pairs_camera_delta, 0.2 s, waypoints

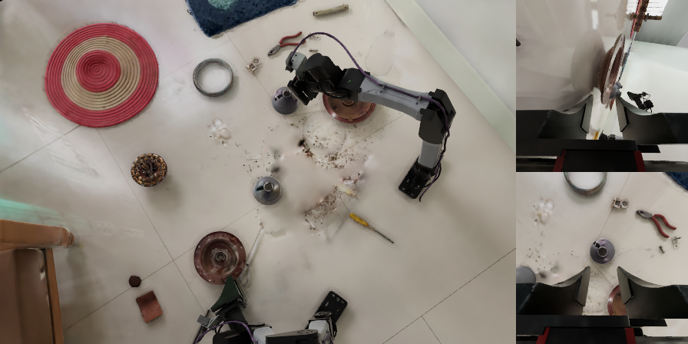R 133 -277 1322, -61 -20 77, 50 -85 18, 55. L -89 361 1307, -45 -72 53, -19 -50 -84, 46. Camera 1391, 0 -21 -98

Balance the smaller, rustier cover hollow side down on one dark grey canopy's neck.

R: position x=+0 y=+0 z=+0 grip=+1 | L: position x=-3 y=-8 z=+3 rotation rx=+0.6 ry=+0.3 rz=+0.2 grip=-1
